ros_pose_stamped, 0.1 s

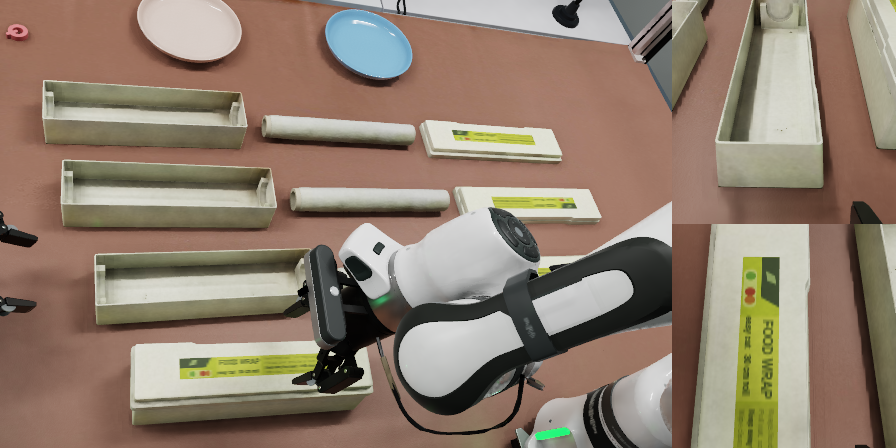R 151 -64 124, 2 42 -91, 100 -1 2, 88. L 286 258 81, 3 -86 -51, -100 -4 0, 89. Camera -113 183 892, 48 -36 -80, -17 -93 32
right_pose: {position: {x: 0.1507, y: -0.0637, z: 0.1242}, orientation: {x: -0.693, y: -0.689, z: -0.159, w: 0.144}}
right_gripper: {position: 0.0882}
left_pose: {position: {x: 0.2858, y: 0.2576, z: 0.0811}, orientation: {x: 0.625, y: -0.602, z: 0.358, w: 0.345}}
left_gripper: {position: 0.0890}

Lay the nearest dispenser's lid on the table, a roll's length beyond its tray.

right_pose: {position: {x: 0.1372, y: -0.0516, z: 0.1235}, orientation: {x: -0.702, y: -0.677, z: -0.159, w: 0.154}}
right_gripper: {position: 0.0887}
